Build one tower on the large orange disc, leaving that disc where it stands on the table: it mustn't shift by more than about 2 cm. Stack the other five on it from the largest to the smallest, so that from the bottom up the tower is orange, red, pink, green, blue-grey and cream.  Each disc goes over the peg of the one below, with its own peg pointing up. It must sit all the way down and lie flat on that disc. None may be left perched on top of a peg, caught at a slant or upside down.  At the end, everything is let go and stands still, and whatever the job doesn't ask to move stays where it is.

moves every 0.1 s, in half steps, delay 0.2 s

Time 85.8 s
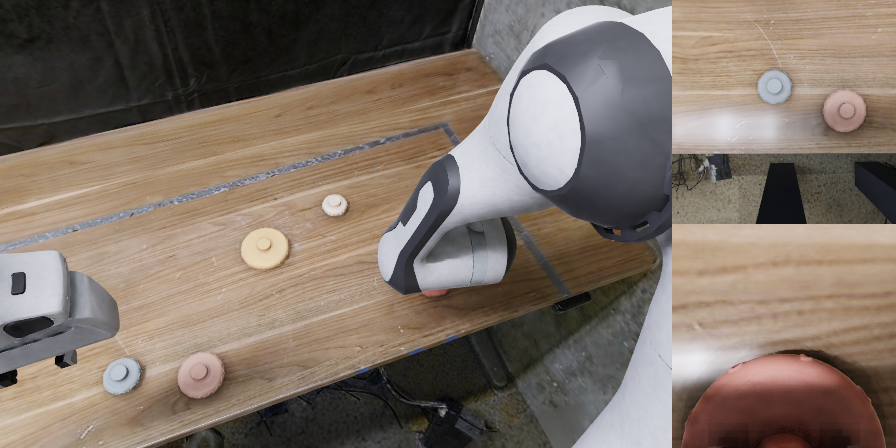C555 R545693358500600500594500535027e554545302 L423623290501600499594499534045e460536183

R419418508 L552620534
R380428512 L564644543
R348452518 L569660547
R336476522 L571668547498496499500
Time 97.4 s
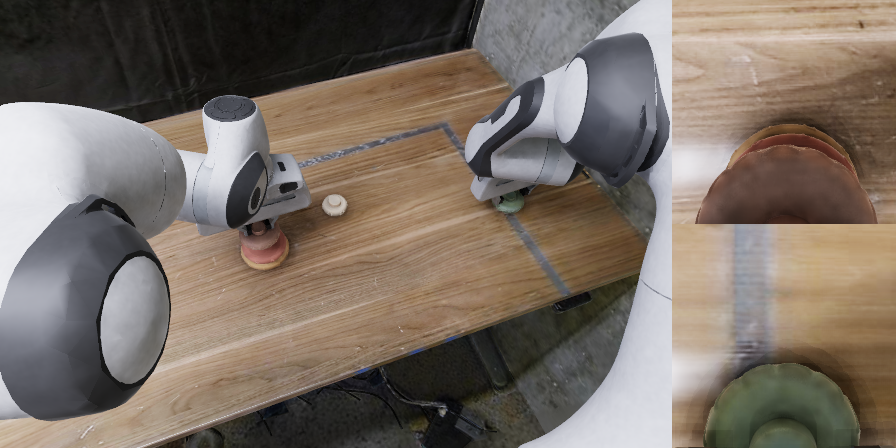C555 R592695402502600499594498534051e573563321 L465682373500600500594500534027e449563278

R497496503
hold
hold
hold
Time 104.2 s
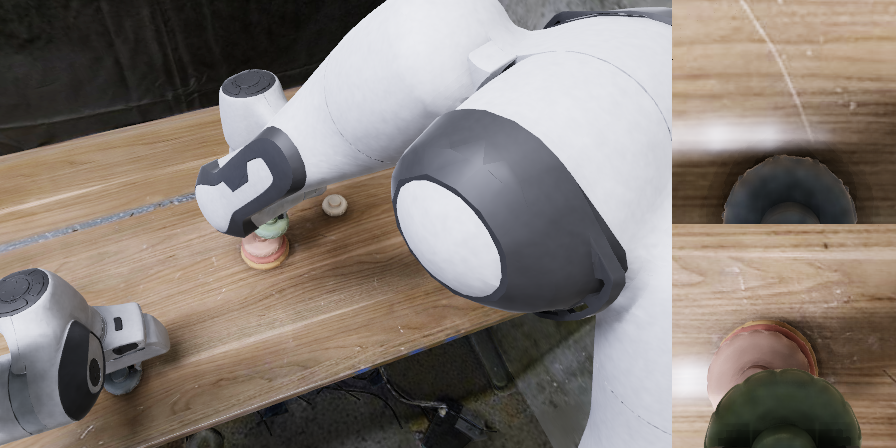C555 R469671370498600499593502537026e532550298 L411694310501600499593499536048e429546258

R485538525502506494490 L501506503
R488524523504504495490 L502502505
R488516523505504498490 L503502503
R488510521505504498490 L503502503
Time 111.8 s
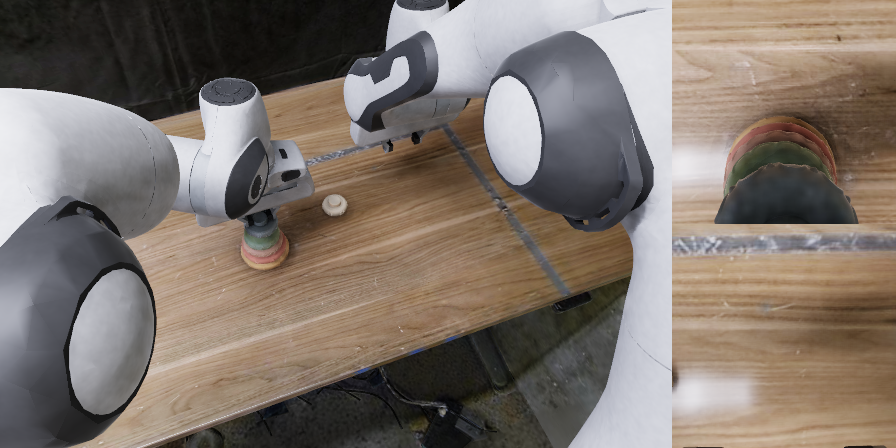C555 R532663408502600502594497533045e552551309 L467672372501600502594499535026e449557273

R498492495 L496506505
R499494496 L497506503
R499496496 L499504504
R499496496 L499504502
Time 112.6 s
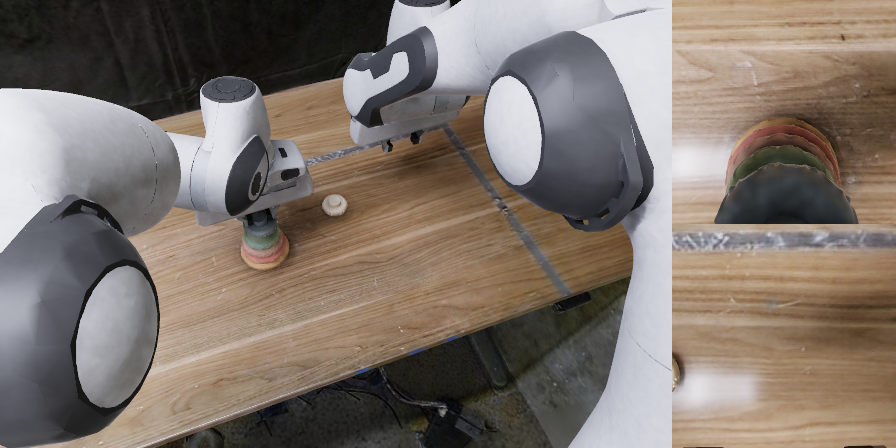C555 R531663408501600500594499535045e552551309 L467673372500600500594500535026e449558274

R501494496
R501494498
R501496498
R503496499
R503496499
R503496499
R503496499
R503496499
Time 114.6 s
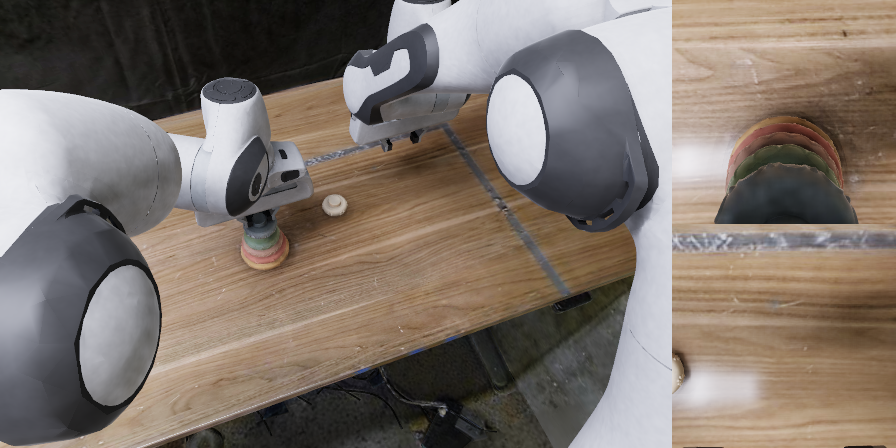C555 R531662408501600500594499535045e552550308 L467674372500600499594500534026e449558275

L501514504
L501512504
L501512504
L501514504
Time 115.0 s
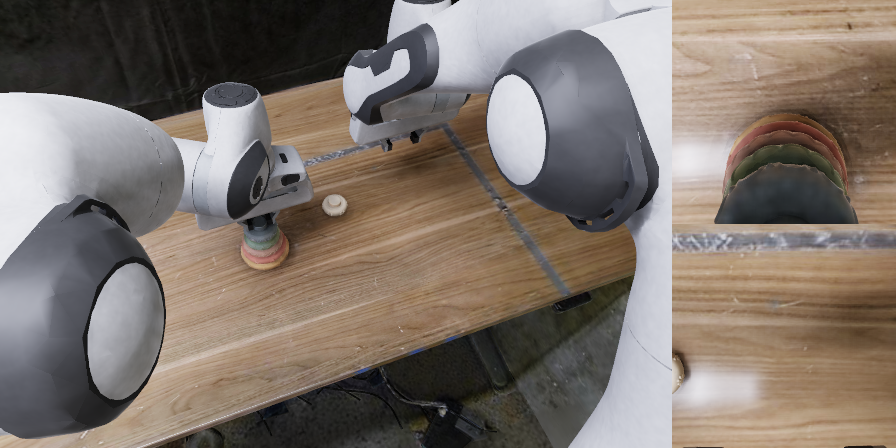C555 R531662408501600500594499535045e552550308 L466676372500600498594501534026e449559276

L502514505
L503512503
L503510503
L503508503
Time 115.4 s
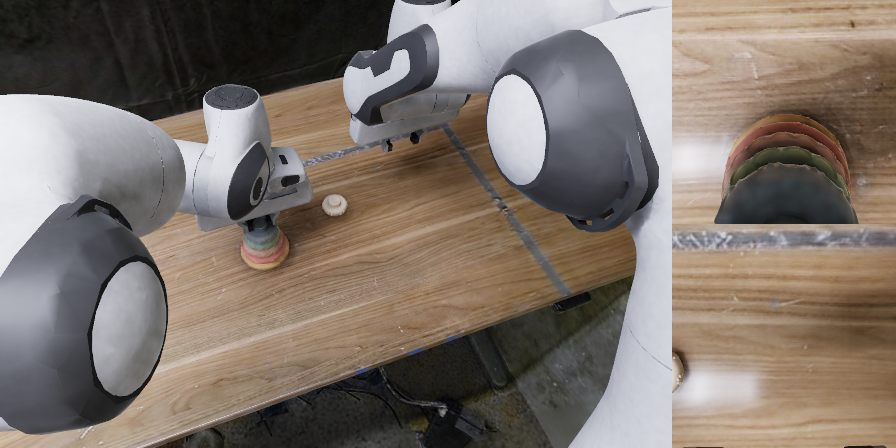C555 R531662408501600500594499535045e552550308 L466677372500600498594501534026e449560276

L503506503
L503506503
L503506503
L503506503
L503506503
L502506501
L500506500
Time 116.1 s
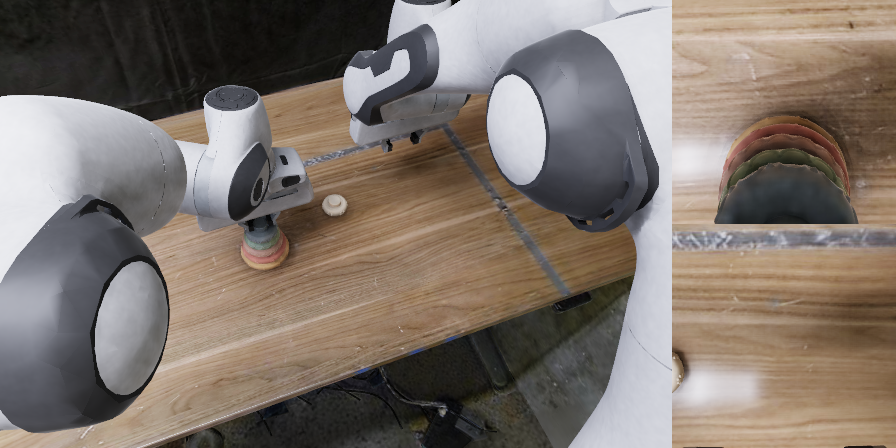C555 R531662408501600500594499535045e552550308 L467678372500600499594500534026e449560276

L500506500
L500500500
L502496501
L502496501502498501521
L502496501502498501521
L502496501502498501517
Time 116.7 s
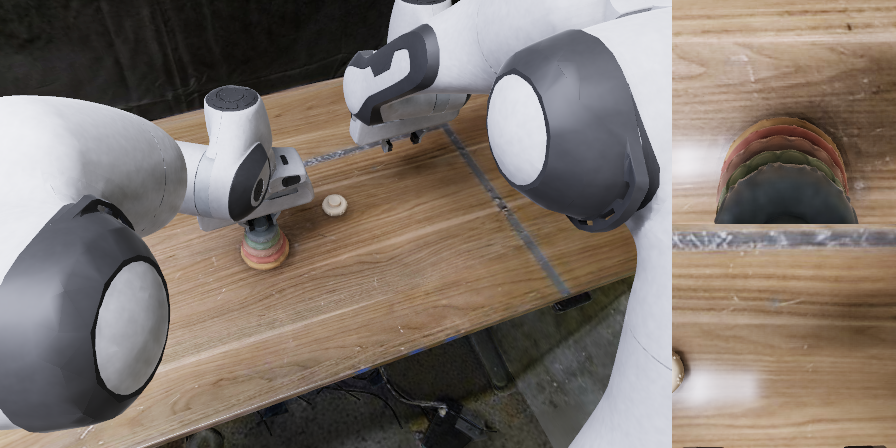C555 R531662408501600500594500535045e552550308 L467678372500600499594500534029e450560276

L499496497
L497496497
L497496497
L497496497
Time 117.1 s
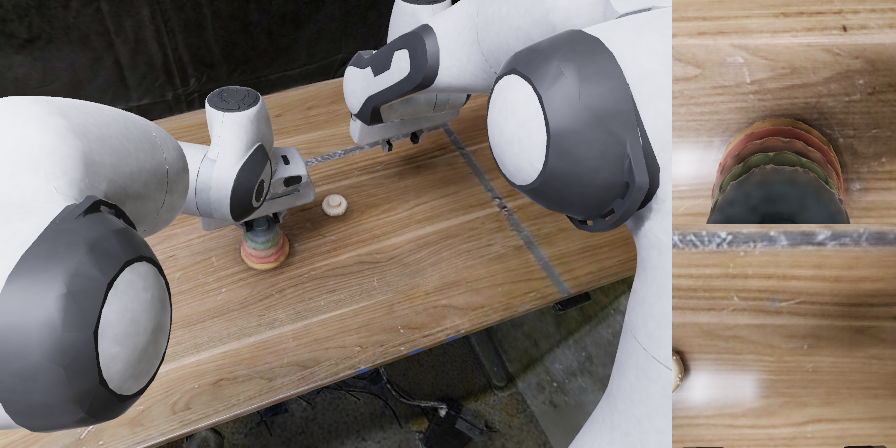C555 R531662408501600500594500535045e552550308 L467678373500600500594500534044e450560276

L499496497
R489508496 L498480495
R475516492 L496466494
R444536483 L480442472
R419552477 L464422450
R388574470 L433422405
R366594467 L408430367
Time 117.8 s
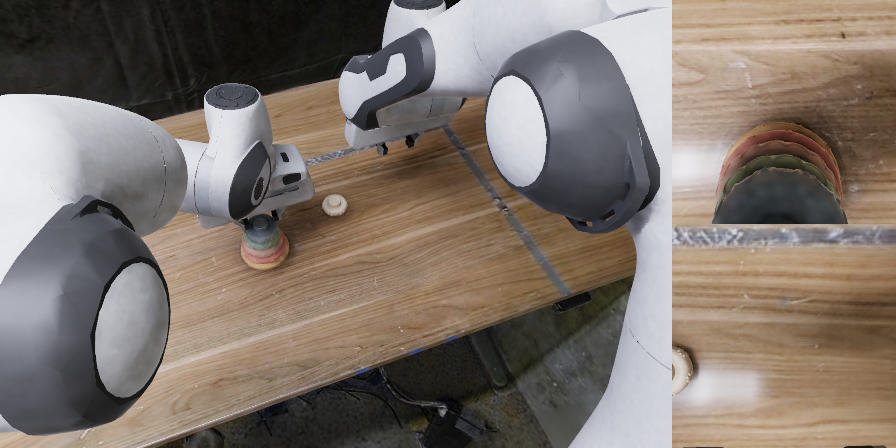C555 R526664405500600500593500536045e550551309 L466674373500600501594500534044e449557274

R369610470 L390446338
R381622476 L385458323
R418614491 L389466318
R447604507 L393468318
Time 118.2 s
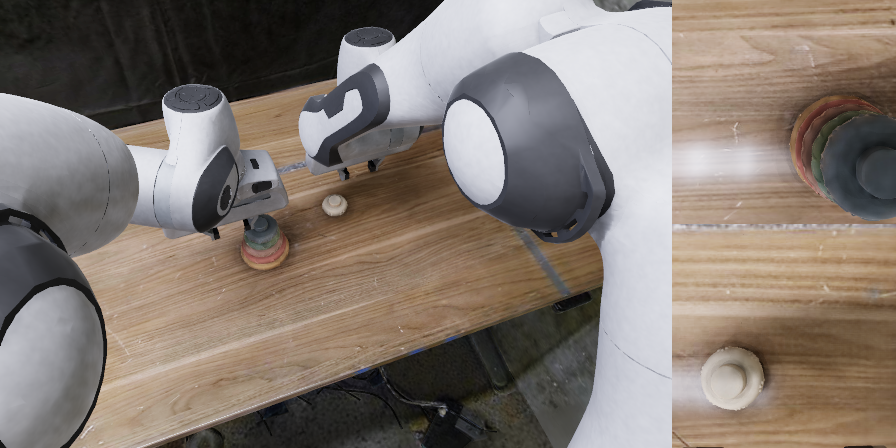C555 R507677398499600499593501536045e543555311 L452668358498600500594502534044e446547263

R472578520 L397468319
R485556525 L400468322
R490540524 L410468336
R490532522 L419470352
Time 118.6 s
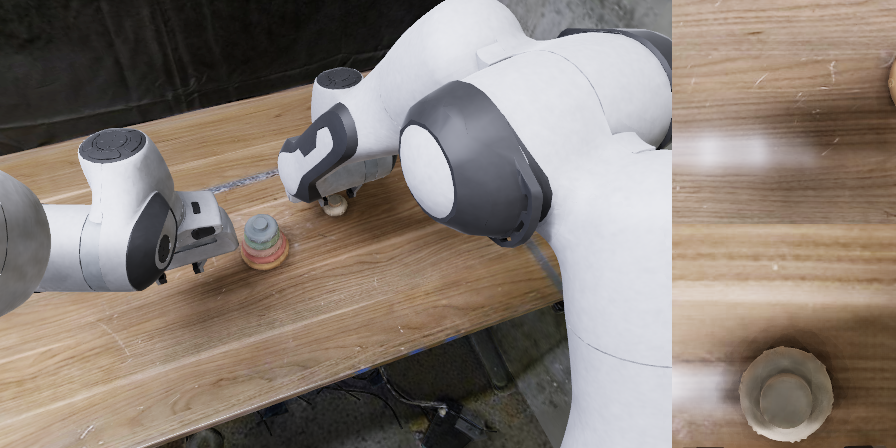C555 R501689395499600499593501536045e538562314 L435666336499600499594502534044e443538249

R491532520 L443474383
R491534520 L461478409
R494530519 L483482439
R494526519 L496486461
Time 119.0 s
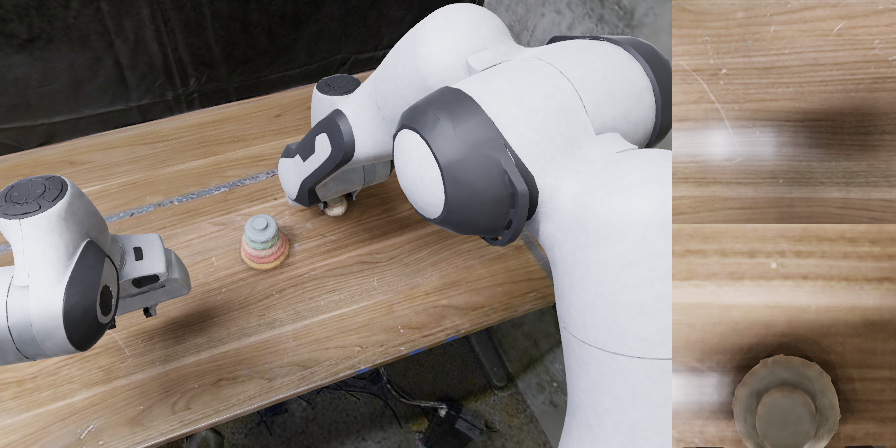C555 R501691396499600499593501535045e538564316 L423664319498600499594502534044e443534238

R494520519 L502488475
R492516518 L504490482
R492514518 L503490486
R494514517 L502492488
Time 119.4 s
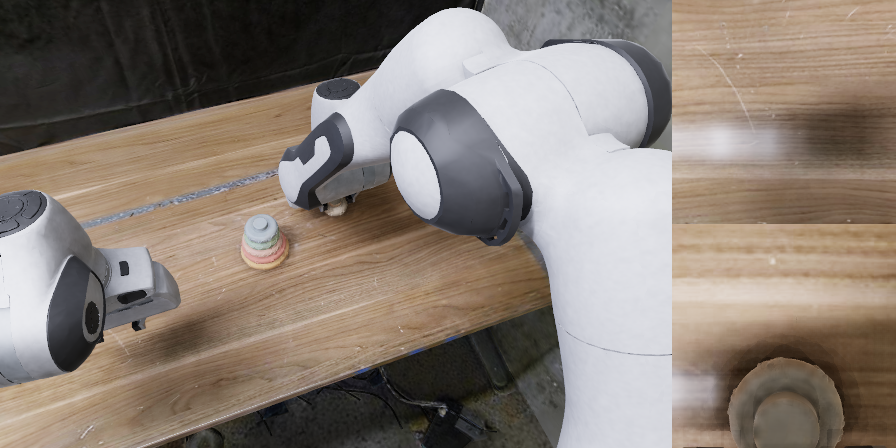C555 R501693396499600499593501535045e537565317 L422663316499600500594501534044e443532234

R494516517 L501494490
R495516515 L501494490
R495516515 L501494490
R495516515 L501494490
R495516515 L501494490
R495516515 L501494490
R495516515 L501496492
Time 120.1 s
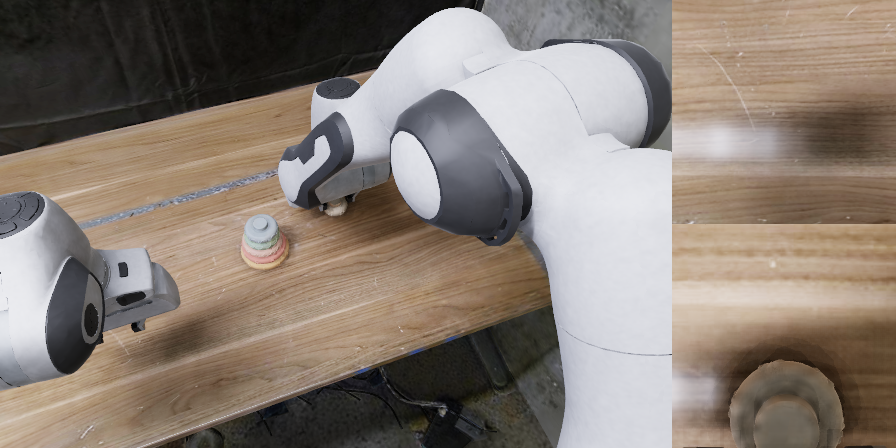C555 R501693396499600499594501535045e537565317 L422663315499600500594501534044e444532233

R496512511 L502496494
R497506508 L503498497
R498502506
R499498504
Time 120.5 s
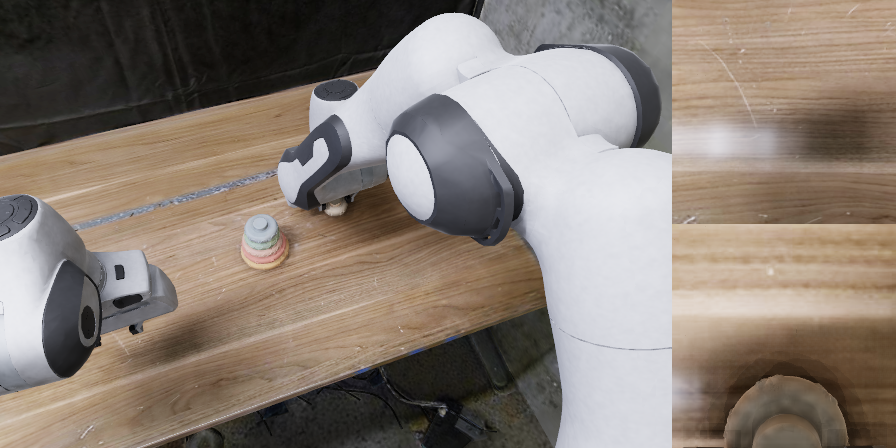C555 R500695398500600499594500535045e537567318 L422662314500600500594500535044e444532232

hold
hold
hold
hold
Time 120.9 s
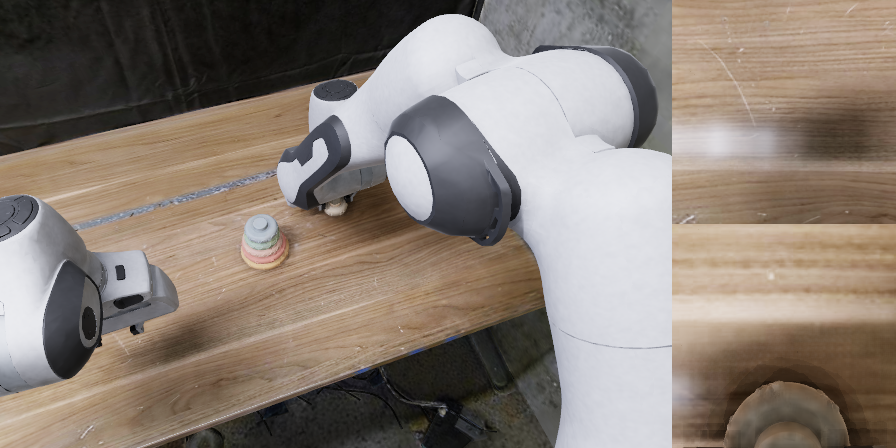C555 R500695398500600500594500534045e537567318 L423662314500600500594500535044e444532232

hold
hold
hold
hold
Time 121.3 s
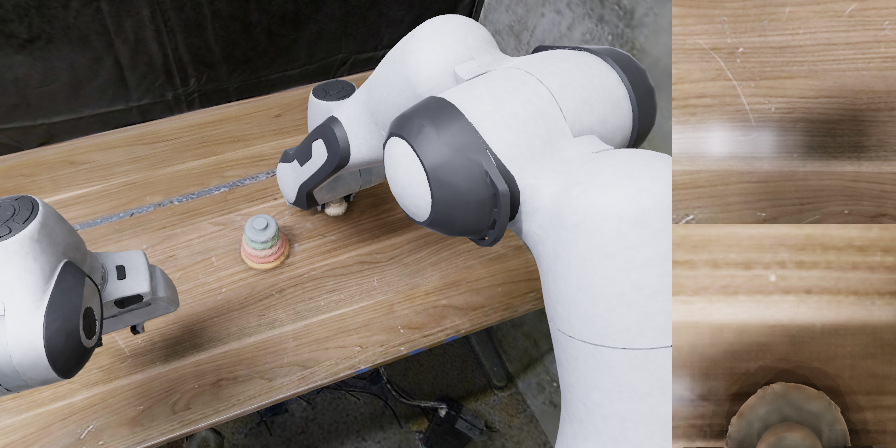C555 R500695398500600500594500535045e536567318 L423662314500600500594500535044e444532232

hold
hold
R501500498500500500475
R501500498500500500475
R501500498500500500488
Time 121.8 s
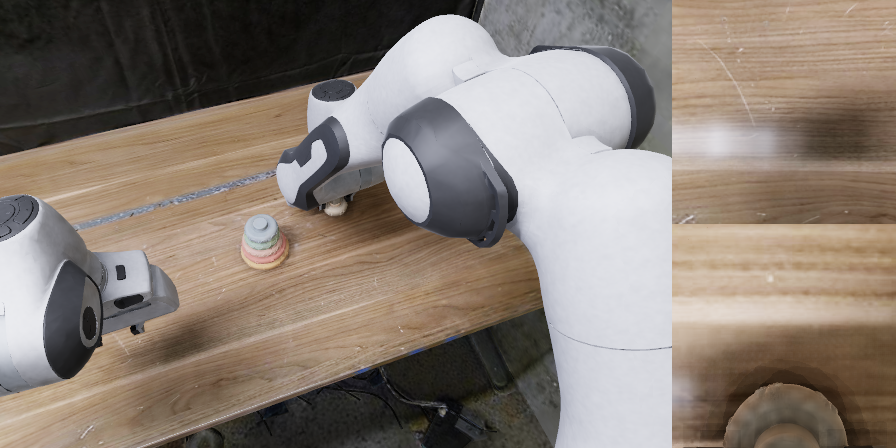C555 R500695398501600500594499535032e536567318 L423662314500600500594500535044e444532232

R501500498500500500495
R501500498500500500494
R501500498500500500494
R501484498500500500475
R501468498
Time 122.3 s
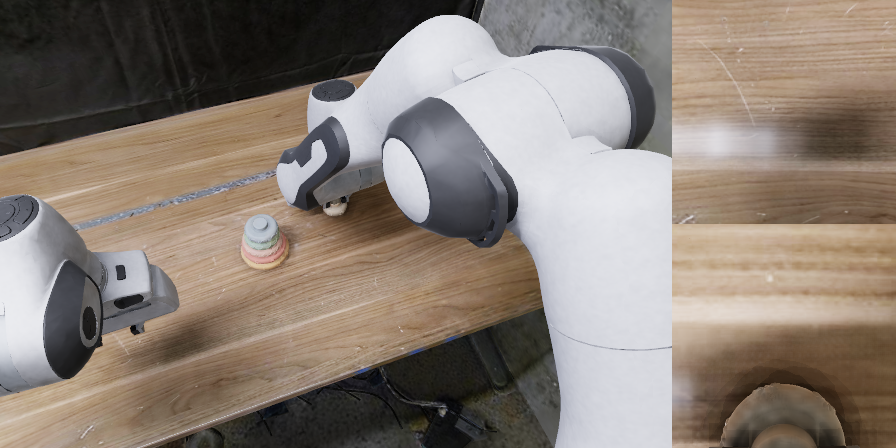C555 R500695398501600500594499535026e536567318 L423662314500600500594500535044e444532232

R501430498
R501394498
R492350487
R485322476
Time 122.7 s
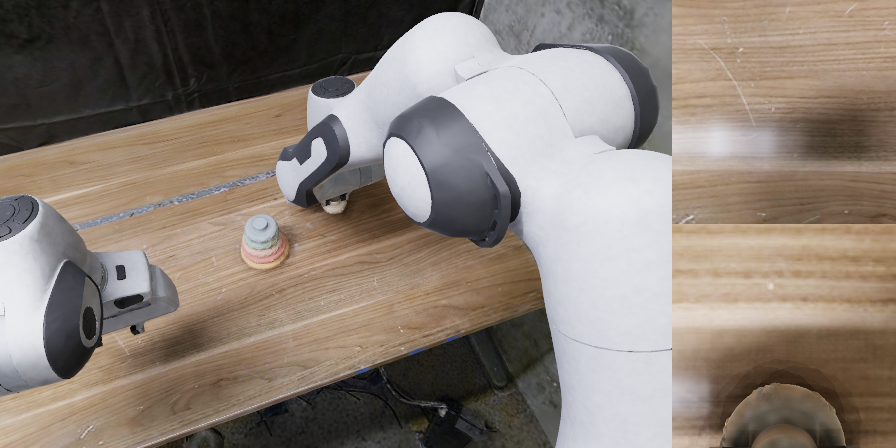C555 R499690399501600501594499535026e537564316 L423662314500600500594500535044e444532232

R452336441
R423360410
R395414380
R377456365
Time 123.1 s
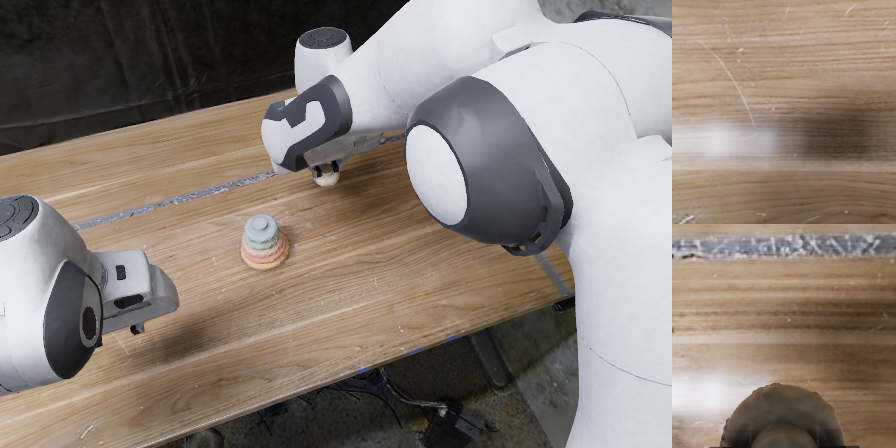C555 R493667398500600502594499534026e538555308 L423662314500600500594500535044e444532232

R380492368
R391510380
R424522413
R452530441
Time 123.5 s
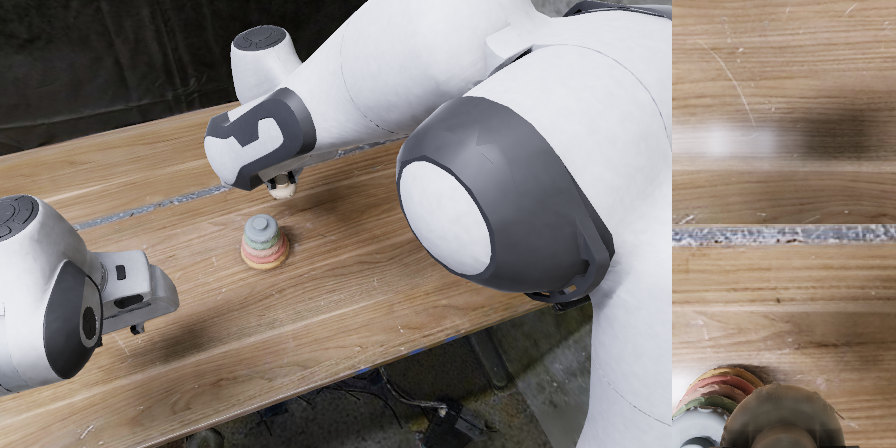C555 R472663380501600501594499535026e534550299 L423662314500600500594500535044e444532232

R481532470
R498532489
R503522497
R503512497
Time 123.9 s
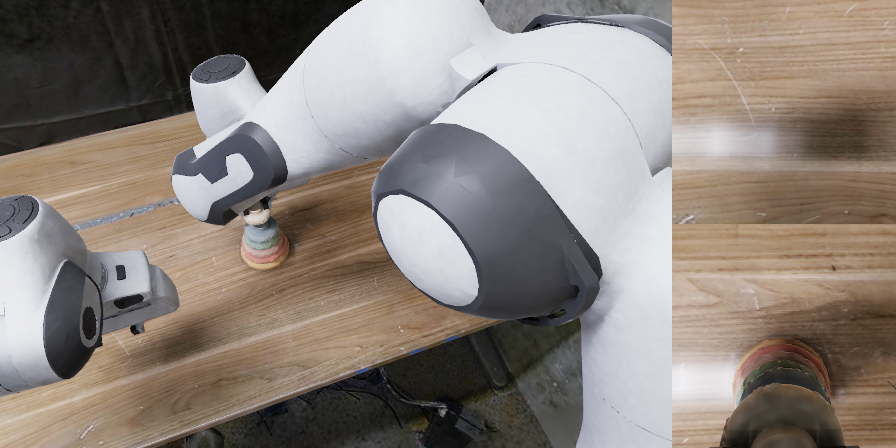C555 R466667372502600500594498535026e530551298 L423662314500600500594500535044e444532232

R503504499
hold
hold
hold
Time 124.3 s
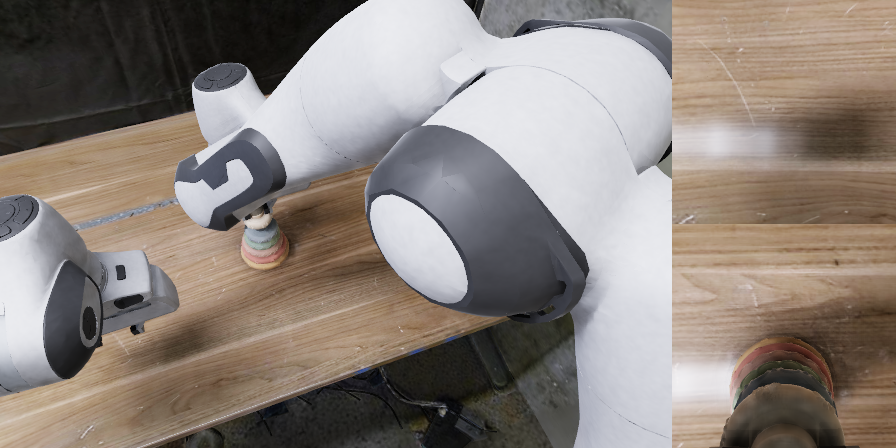C555 R466668372502600500594498535026e530552298 L423662314500600500594500535044e444532232

hold
R503500497
R504500495
R502498494
R500496494
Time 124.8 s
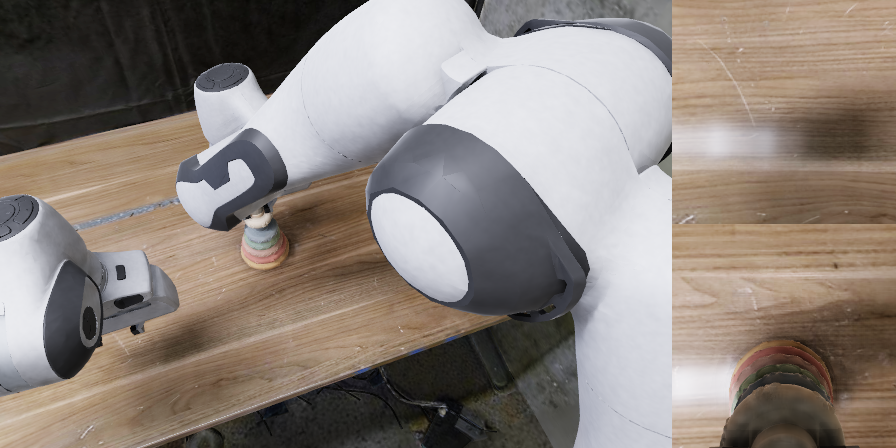C555 R466669373501600501594499534026e530552298 L423662314500600500594500535044e444532232

R500496494
R499496496
R501496496
R501496496
R499496496
R500496494
R500496494
R500496494
R499496496
R501496496
R501496496
R501496496
R501496496
R501496496
R501496496
R503496497
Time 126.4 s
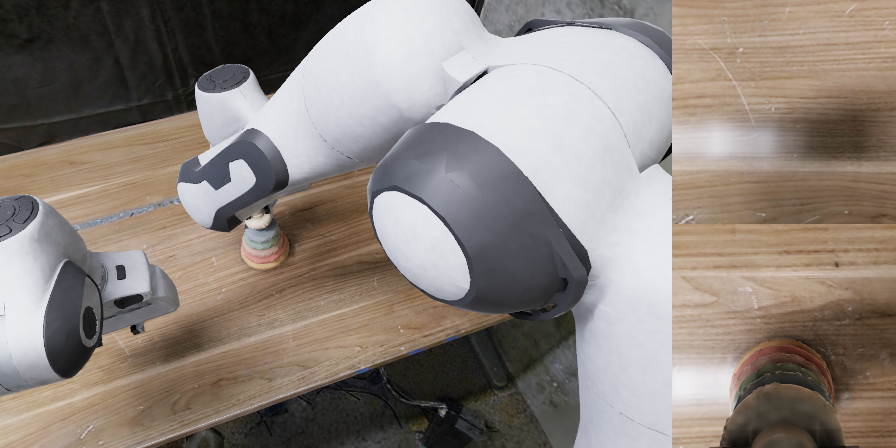C555 R466669373501600500594499534026e530552299 L423662314500600500594500535044e444532232

R503496497
R503496499
R499498497
R497500497
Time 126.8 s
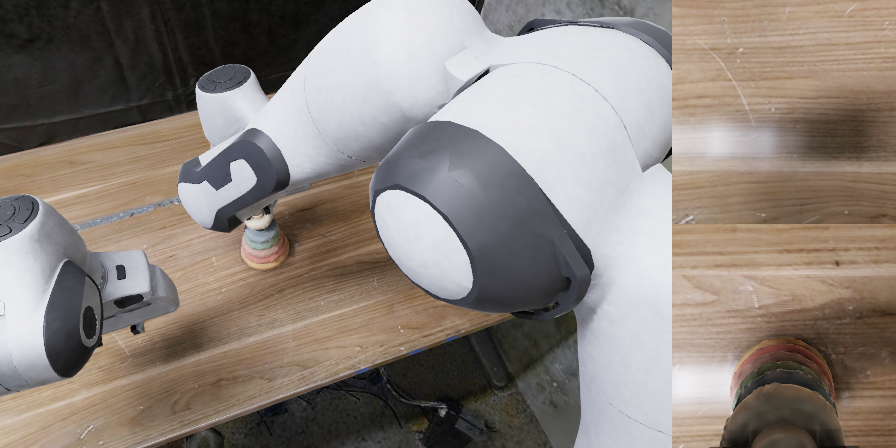C555 R466669372501600500594499534026e530551299 L423662314500600500594500535044e444532232

R497506497
R499510497
R501514498
R500518500
R497518501
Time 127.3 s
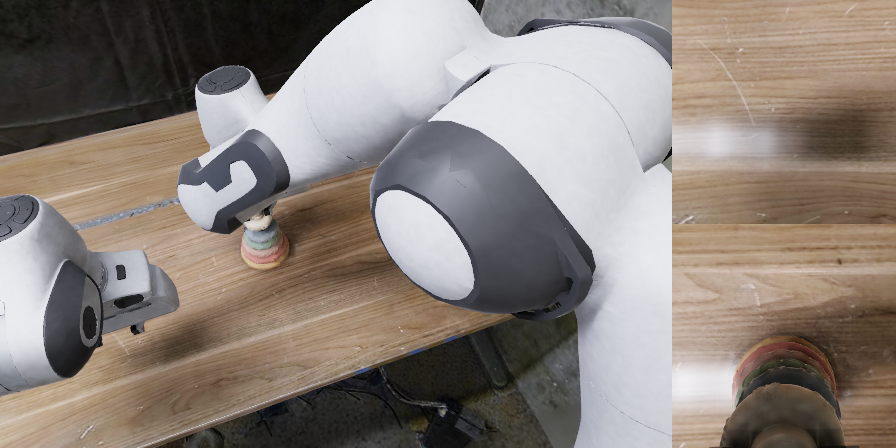C555 R466669372501600500594499535026e530551299 L423662314500600500594500535044e444532232

R497520503
R496520505
R496522505
R496522505
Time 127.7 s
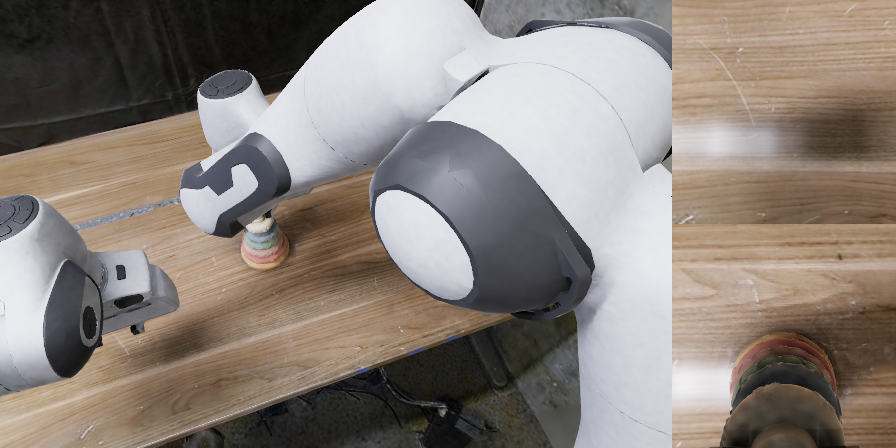C555 R466670371501600500594499535026e530552299 L423662314500600500594500535044e444532232

R496522505
R496520505
R494518504
R494516504
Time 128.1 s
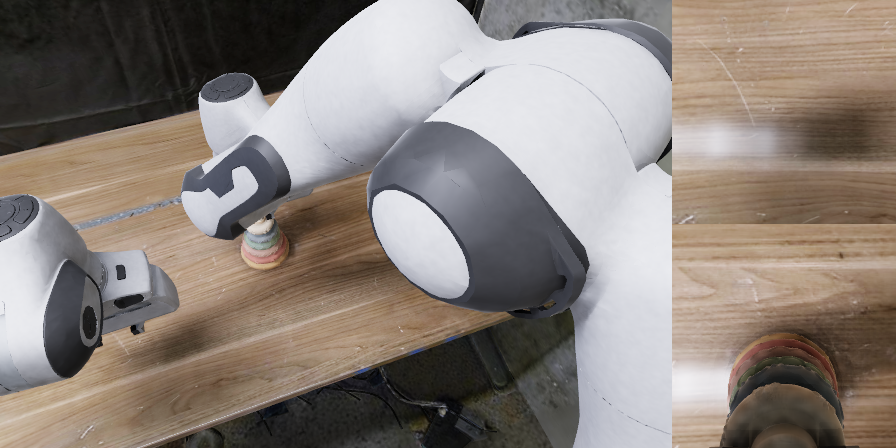C555 R466671371500600501594499535026e530552299 L423662314500600500594500535044e444532232

R494514504
R494512504
R494512504
R494512504
R494512504
R494510504
R494510504
R494508504
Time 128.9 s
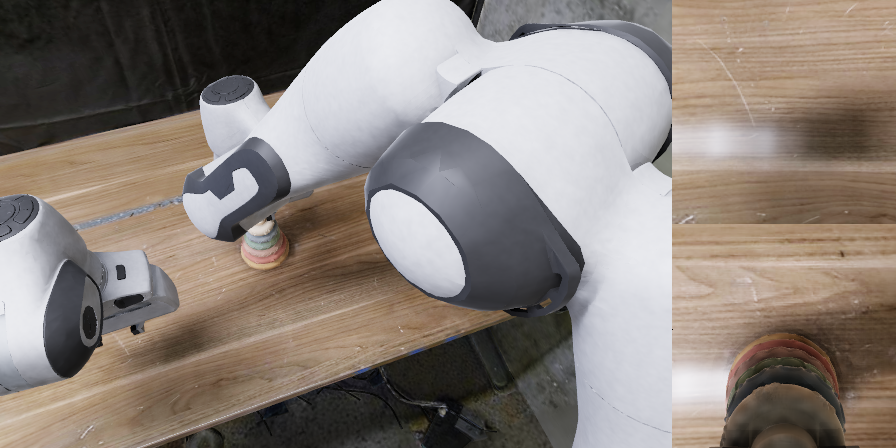C555 R466672371500600501594499535026e530552299 L423662314500600500594500535044e444532232

R494508504
R494508504
R494508504
R497502503
R497498501
R497498501500500500531
R497498501500500500531
R497498501500500500530
R497496503500500500509
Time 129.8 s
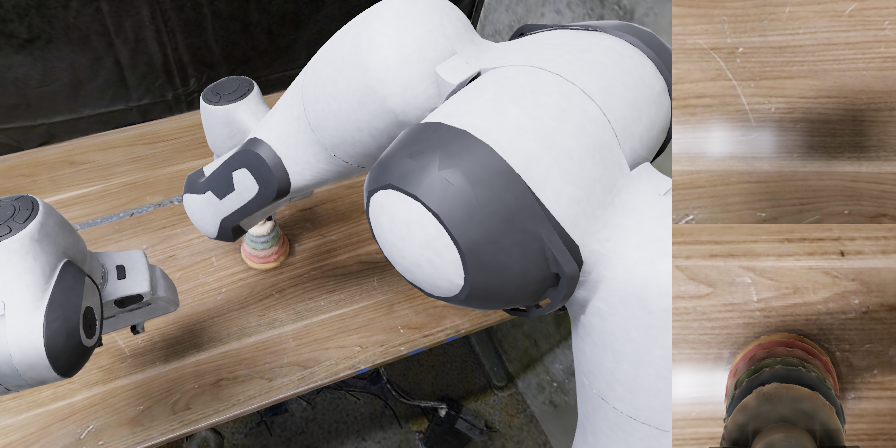C555 R466673371501600501594499535047e530553300 L423662314500600500594500535044e444532232

R497494503
R497492503
R497494501
R498480499
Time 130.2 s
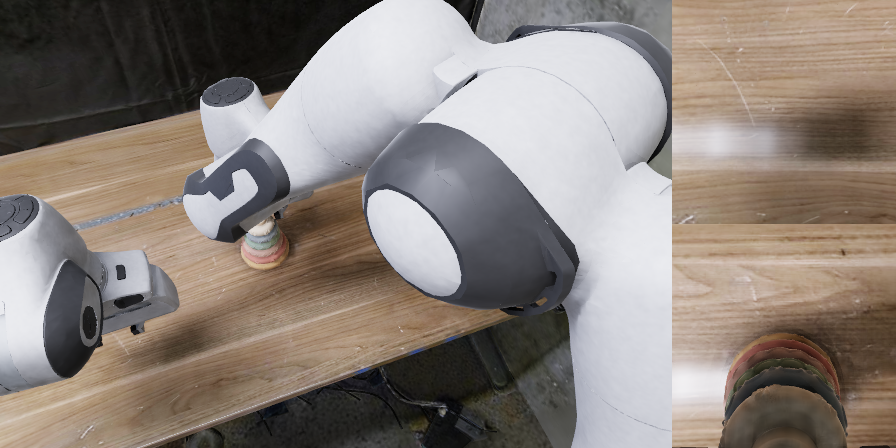C555 R466673372501600500594499535057e529553300 L423662314500600500594500535044e444532232

R498468499
R504438489
R510410476
R521394452
R530388430
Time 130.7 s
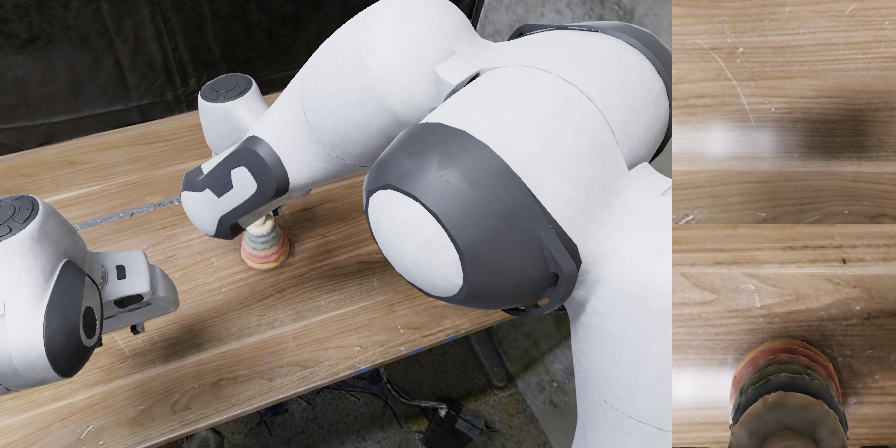C555 R465669372500600501594500535057e531551298 L423662314500600500594500535044e444532232

R537408424
R538430424
R535456440
R529474457
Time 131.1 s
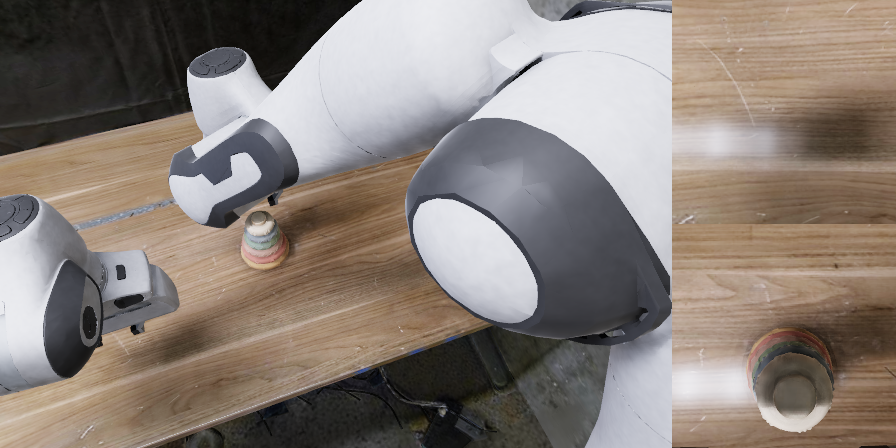C555 R466657366499600502593500536057e535545292 L423662314500600500594500535044e444532232

R523484470
R518488477
R515488480
R515486480
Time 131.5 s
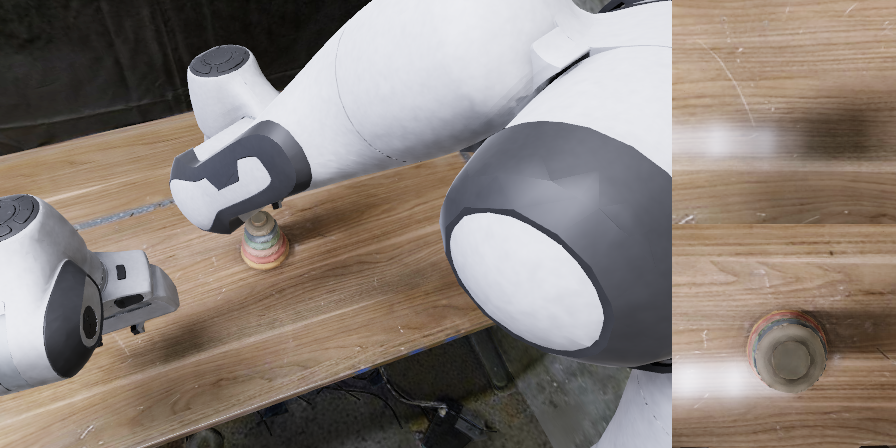C555 R468655364500600502593500536057e537542289 L423662314500600500594500535044e444532232

R515486482
R515486482
R511486485
R511488485
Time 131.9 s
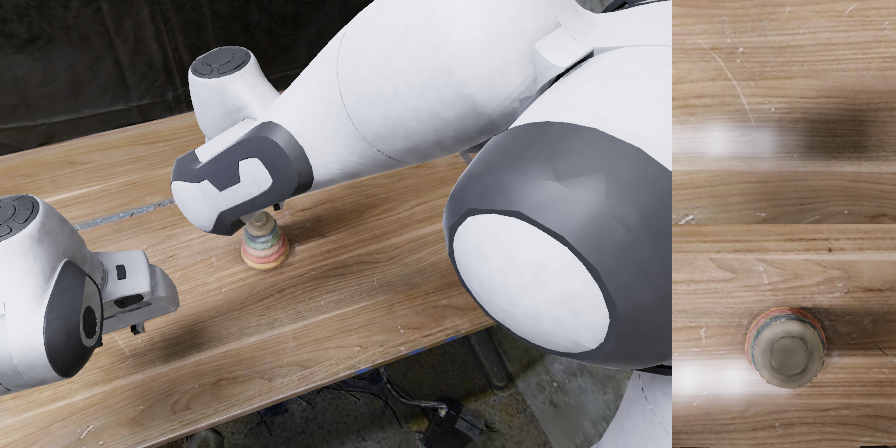C555 R468655363500600501594499535057e537542289 L423662314500600500594500535044e444532232

R511488487
R511488487
R509488486
R511488487
R511490487
R509490486
R509490486
R509488486
R509488486
R509488486
R509488486
R509490486
R508490488
R507492492
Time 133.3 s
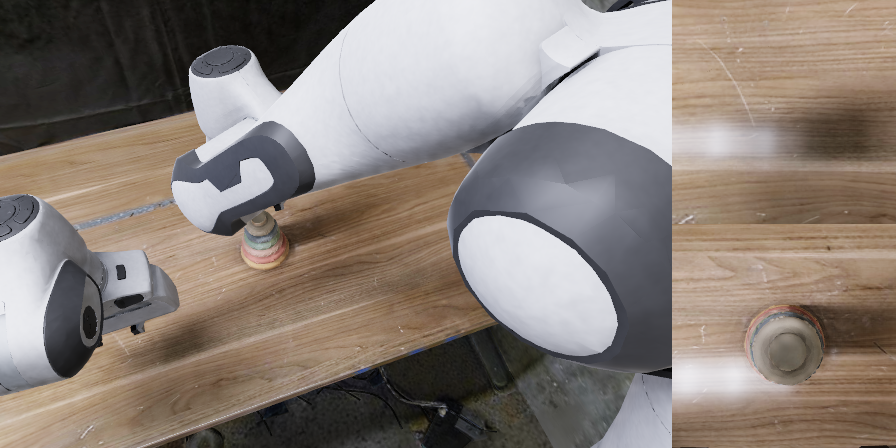C555 R469654362500600501594499535057e538541288 L423662314500600500594500535044e444532232

R504496493
R504498495
R503498497
hold
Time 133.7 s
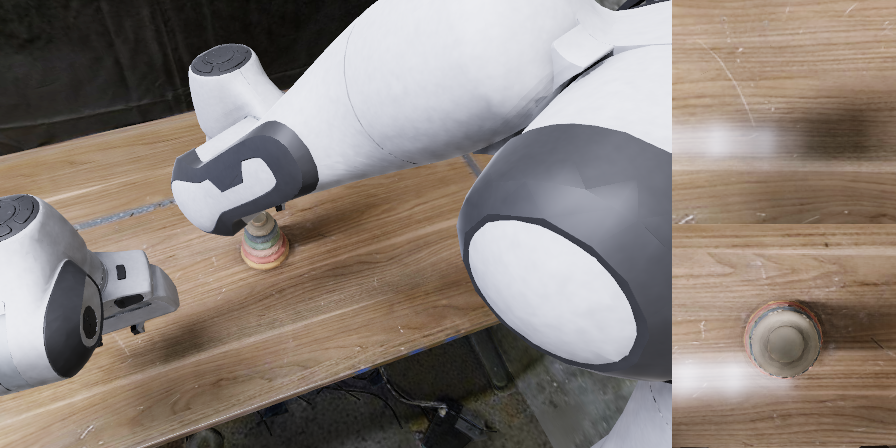C555 R470654361501600501594499535057e539541287 L423662314500600500594500535044e444532232

hold
hold
hold
hold
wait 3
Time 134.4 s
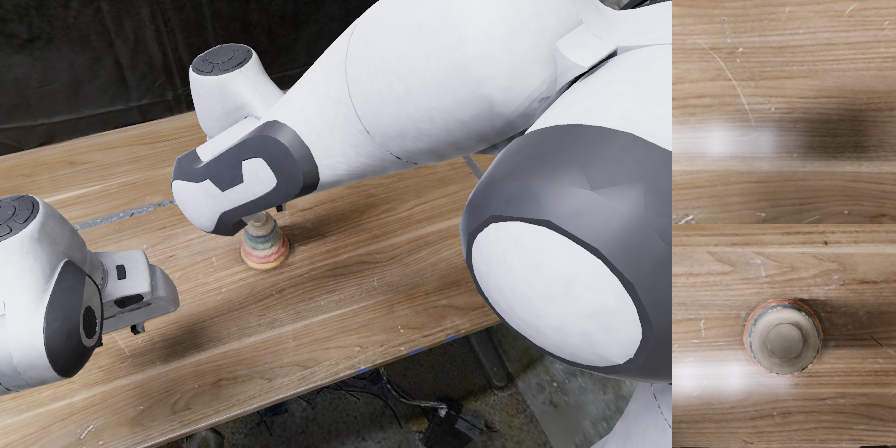C555 R470653361501600501594499535057e539541287 L423662314500600500594500535044e444532232

hold
hold
hold
hold
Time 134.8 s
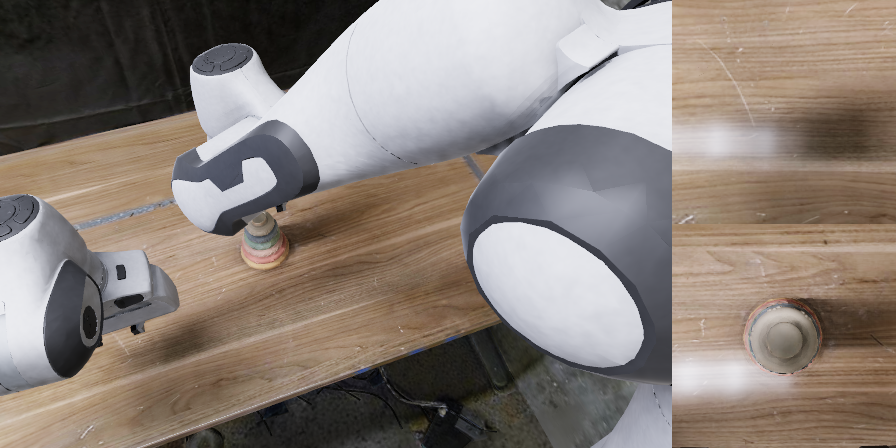C555 R470653361501600501594499535057e539541287 L423662314500600500594500535044e444532232

hold
hold
hold
hold
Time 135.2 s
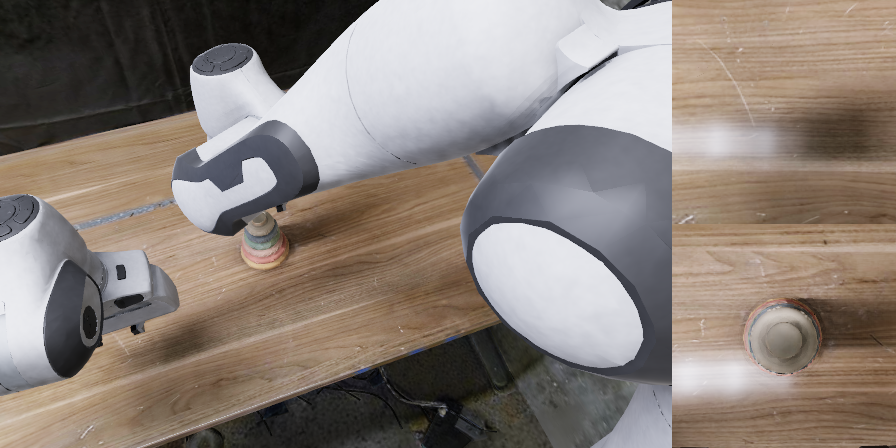C555 R470653361501600501594499535057e539541287 L423662314500600500594500535044e444532232

done
